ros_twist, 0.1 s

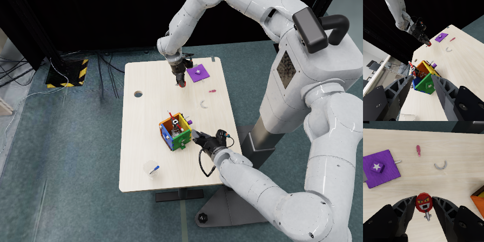R 357 -336 90, -24 13 -96, 10 99 11, 37. L 325 32 211, 36 -82 -44, -78 0 -63, 41. Camera 428 470 1071, -4 -50 -86, -100 9 0

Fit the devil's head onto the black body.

right_twist: {linear: {x: -0.025, y: 0.133, z: 0.042}, angular: {x: 0.15, y: 0.16, z: -0.68}}
right_gripper: {position: 0.000}
left_twist: {linear: {x: -0.046, y: 0.006, z: 0.008}, angular: {x: 0.42, y: -0.42, z: -0.35}}
left_gripper: {position: 0.042}
